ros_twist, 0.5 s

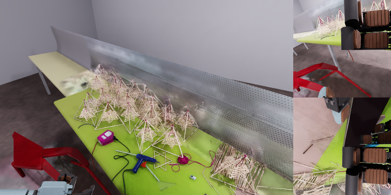R 182 -269 49, 47 -20 -86, -66 -73 -19, 52, tips -67 -71 108, -97 -157 118, -54 -129 112, -14 -82 62, 5 -92 52. L 363 359 27, 82 32 -47, 32 -94 -7, 147, tips -81 47 121, -118 210 87, -92 222 82, -12 82 60, 8 92 52. Base. Camera 53 -2 740, 83 0 -55, 1 -100 1

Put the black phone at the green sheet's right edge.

right_twist: {linear: {x: -0.034, y: -0.007, z: -0.061}, angular: {x: -0.08, y: 0.02, z: 0.08}}
right_gripper: {position: 0.064}
right_thumb: {thumb_x: -0.006, thumb_y: 0.005, thumb_z: 0.006}
right_index: {index_x: 0.004, index_y: 0.008, index_z: 0.001}
right_middle: {middle_x: -0.013, middle_y: -0.029, middle_z: 0.007}
right_ring: {ring_x: 0.000, ring_y: 0.000, ring_z: 0.000}
right_little: {little_x: 0.000, little_y: 0.000, little_z: 0.000}
left_twist: {linear: {x: 0.000, y: 0.000, z: 0.000}, angular: {x: 0.00, y: 0.00, z: 0.00}}
left_gripper: {position: 0.147}
left_thumb: {thumb_x: 0.000, thumb_y: 0.000, thumb_z: 0.000}
left_index: {index_x: 0.000, index_y: 0.000, index_z: 0.000}
left_middle: {middle_x: 0.000, middle_y: 0.000, middle_z: 0.000}
left_ring: {ring_x: 0.000, ring_y: 0.000, ring_z: 0.000}
left_little: {little_x: 0.000, little_y: 0.000, little_z: 0.000}
cmd_vel: {linear: {x: 0.000, y: 0.000}, angular: {z: 0.000}}
